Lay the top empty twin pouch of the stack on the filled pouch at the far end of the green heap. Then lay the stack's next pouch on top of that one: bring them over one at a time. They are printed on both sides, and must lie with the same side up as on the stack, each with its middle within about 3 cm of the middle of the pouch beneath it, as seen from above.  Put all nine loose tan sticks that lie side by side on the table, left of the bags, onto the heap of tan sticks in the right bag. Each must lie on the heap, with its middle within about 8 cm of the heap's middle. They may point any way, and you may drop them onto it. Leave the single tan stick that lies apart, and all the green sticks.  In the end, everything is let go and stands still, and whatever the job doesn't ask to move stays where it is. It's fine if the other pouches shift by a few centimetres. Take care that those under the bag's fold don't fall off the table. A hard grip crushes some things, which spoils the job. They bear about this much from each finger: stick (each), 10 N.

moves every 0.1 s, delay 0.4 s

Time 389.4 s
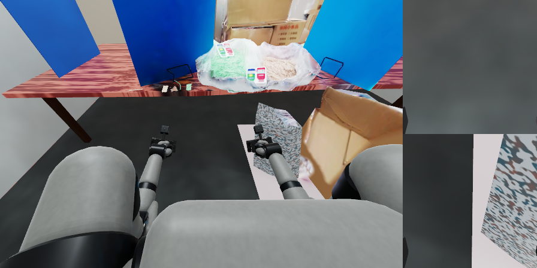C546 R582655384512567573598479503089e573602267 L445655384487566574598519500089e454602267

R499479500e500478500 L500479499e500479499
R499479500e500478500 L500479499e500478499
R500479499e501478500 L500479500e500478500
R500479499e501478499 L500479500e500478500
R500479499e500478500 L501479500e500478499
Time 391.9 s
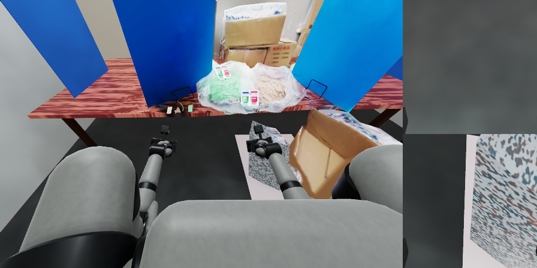C546 R582655384512567573598479503089e573602267 L445655385488566574598519500089e454602267

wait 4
R500492500e500492500 L500493500e500492500
R500485500e500485500 L500486500e500485500
R500479500e500480500 L500480500e500480500
R500478500e500478500 L500479500e500478500
R500478500e500478500 L500479500e500478500
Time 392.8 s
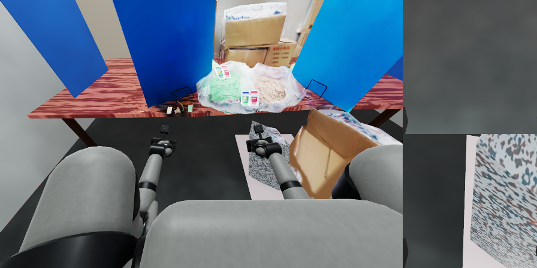C546 R582655384512567574598479503089e573601267 L445655385488566574598519500089e454602267

R500479500e500478500 L500479500e500478500
R500479500e500478500 L500479499e500478500
R501479499e500478500 L500479499e500478500
R500479499e500478500 L500479500e500478500
R500479500e500478500 L500479500e500478500
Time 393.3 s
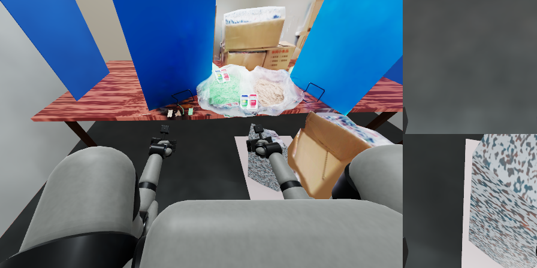C546 R582655384512567574598479503089e573602267 L445655385488566574598519500089e454602267

R501479500e500478500 L500479500e500478500
R501479500e500478500 L500478500e500478500
R500479499e500478500 L500478500e500478500
R500480499e500478500 L500479500e500478500
R500479500e500478500 L499479500e500478500
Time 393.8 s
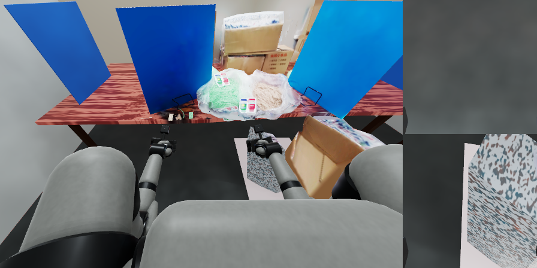C546 R582655384512567574598479503089e573602267 L445655385488566574598519500089e454602267

R500479500e500478500 L500479500e500478500
R500479500e500478500 L500478500e500478500
R500479499e500478500 L500478500e500478500
R500479499e500478500 L500479500e500478500
R501479500e500478500 L500478500e500478500
